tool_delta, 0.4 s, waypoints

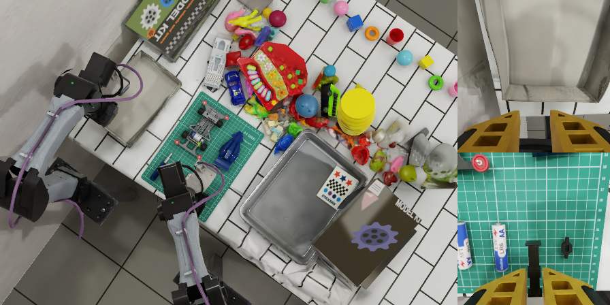R -80 1373 24, 12 98 18, 83 0 -56, 9. L -309 1308 234, -1 100 0, 82 1 -58, 20. Camera 1422, 1 100 10, 100 -1 0

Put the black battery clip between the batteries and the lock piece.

R502501519499504501491 L500500500500500500499
